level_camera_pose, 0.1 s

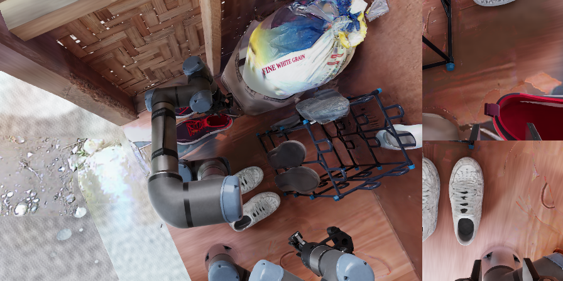R 269 954 -269, -14 99 -9, 55 0 -83, 40. L 57 1251 210, 38 83 -40, -91 27 -32, 43. Camera 1368, 0 100 7, 100 0 0
R567738183486599491555500417040 L514813303538583460409527468043

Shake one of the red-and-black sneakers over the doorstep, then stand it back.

R567739183486599491555500417040 L516816301538583460409527468044
